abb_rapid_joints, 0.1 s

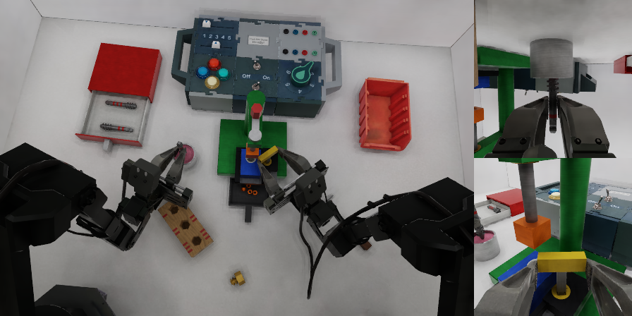R joints 26 44 47 -13 -83 -1, 370 -48 79, 75 64 -15, 65 -76 0, 45. L joints -22 39 59 0 -82 0, 370 149 72, 89 -35 -28, 37 93 1, 10. Camera 154 16 774, 29 1 -96, 9 -100 1
T_ROB_R: MoveAbsJ [26.4,43.7,47.5,-13.0,-82.6,-1.5], vmax, fine, tool0;
T_ROB_R: g_MoveTo 45.3;
T_ROB_L: MoveAbsJ [-22.1,38.7,59.2,-0.3,-82.0,0.4], vmax, fine, tool0;
T_ROB_L: g_MoveTo 10.0;

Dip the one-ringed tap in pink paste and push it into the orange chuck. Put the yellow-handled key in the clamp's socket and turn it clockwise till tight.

T_ROB_R: MoveAbsJ [36.5,43.6,48.4,8.5,-83.7,-0.9], vmax, fine, tool0;
T_ROB_R: g_MoveTo 0.0;
T_ROB_L: MoveAbsJ [-22.1,38.9,59.3,-0.4,-81.5,0.5], vmax, fine, tool0;
T_ROB_L: g_MoveTo 0.0;
